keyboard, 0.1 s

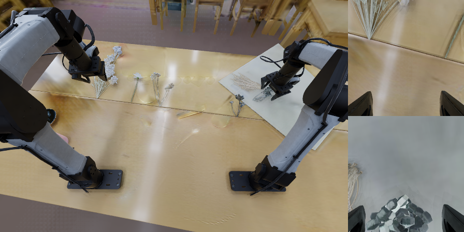R 465 571 426, 5 100 2, 37 -1 -93, 73. L -321 443 402, -2 99 12, 99 0 12, 65. Camera 617, -1 89 46, 100 1 0

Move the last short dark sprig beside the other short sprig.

R> f1 L> r1 s3
